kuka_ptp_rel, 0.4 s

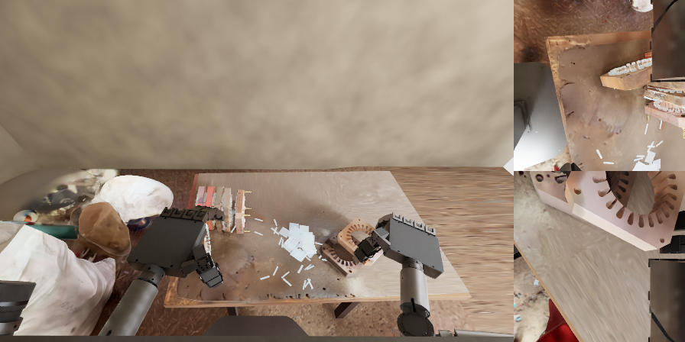R joints 114 -63 -2 86 -46 -100 -56, 368 -385 82, 3 17 -98, -29 94 16, 98, tips -99 0 163, -169 -134 144, -137 -147 150, -52 -80 41, -34 -101 43. L joints -110 -81 4 100 -117 83 -95, 292 129 185, -8 -18 -98, 86 48 -16, 146, tips -105 15 159, -190 174 128, -166 196 130, -47 84 40, -29 104 40. Torso joints 11. Base. Camera 33 -1 758, 72 0 -70, 0 -100 1

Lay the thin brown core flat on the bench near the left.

R: PTP_REL {A1 0.63, A2 0.90, A3 1.15, A4 4.53, A5 -0.34, A6 -1.52, A7 -3.11}
R: GRIP(80.4)
L: GRIP(145.2)
